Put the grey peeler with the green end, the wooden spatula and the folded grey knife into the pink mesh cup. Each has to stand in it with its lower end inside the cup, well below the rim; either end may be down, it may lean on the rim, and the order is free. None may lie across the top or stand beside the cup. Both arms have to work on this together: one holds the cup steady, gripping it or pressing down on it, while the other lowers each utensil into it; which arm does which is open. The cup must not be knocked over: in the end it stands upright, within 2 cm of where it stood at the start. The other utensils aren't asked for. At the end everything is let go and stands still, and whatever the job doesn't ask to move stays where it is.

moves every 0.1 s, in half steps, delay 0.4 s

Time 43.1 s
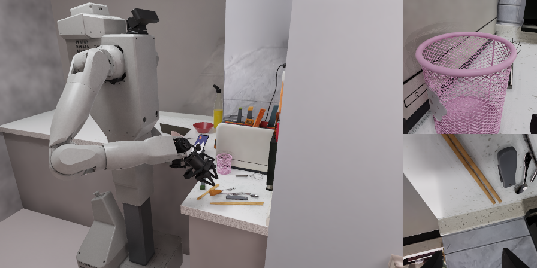C520 R517654507567574491536479591044e385608461 L518667584600508503503500400089e393630658

R539522521493482519500
R534528514493486519500
R518514513496492510500e547480498
R510512512e529476485
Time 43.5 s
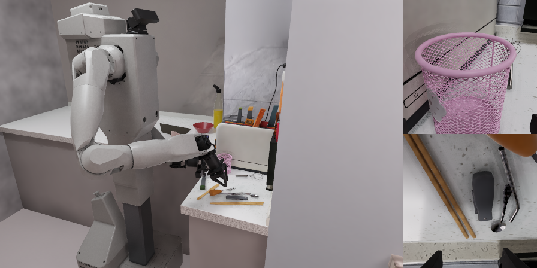C520 R528660516550586495521493598044e406611467 L518667584600508503503500400089e393630658

R507512495
R509512483
R502518490
R499518496e512484488
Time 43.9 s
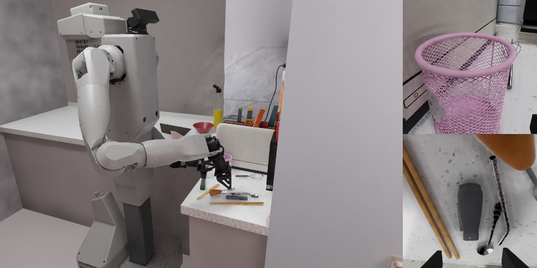C520 R532666521541591496512499599044e416609469 L518667584600508503503500400089e393630658

R498518498e515482486
R503510492
R510504488
R505506493
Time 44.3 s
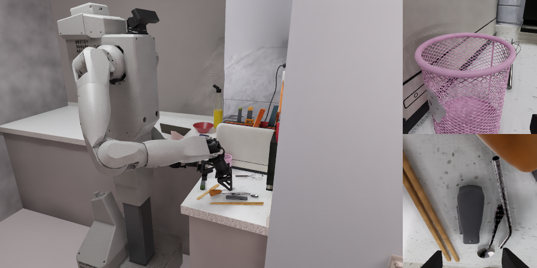C520 R533669520542591496513499599044e418607468 L518667584600508503503500400089e393630658

R503504496e509490494
Re509490494
R502496498
R503496494
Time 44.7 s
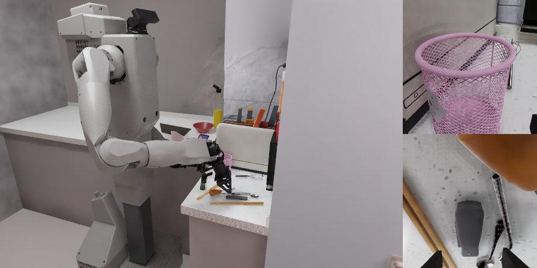C520 R533672519541591496513499599044e419606466 L518667584600508503503500400089e393630658

R503498496
hold
hold
R499514496 L510502500
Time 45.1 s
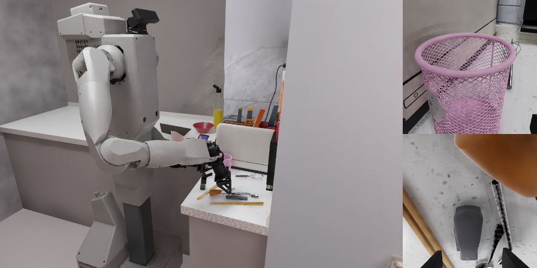C520 R533673520541591495512499599044e420605466 L518667584600508503503500400089e393630658

R499528496500502502500 L522502500500498500500
R497538493 L536502500500496500500e499508457
R498538500 L548502502e496510440
R499530508 L543504499500492502500
R499522508 L534506490
